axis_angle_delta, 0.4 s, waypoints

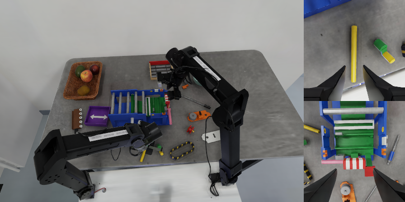R 368 -93 188, 2 24 -97, 100 -5 1, 63. L 156 47 74, 23 -9 -97, -37 -93 -1, 27. Camera -134 23 865, 57 -4 -82, -8 -100 -1

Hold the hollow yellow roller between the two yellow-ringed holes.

right rotation: -0.43 0.86 0.27 0.3; gripper: 6.2
left position: 0.5 -0.5 -2.5; rotation: -0.07 -0.68 -0.73 0.1; gripper: 3.7
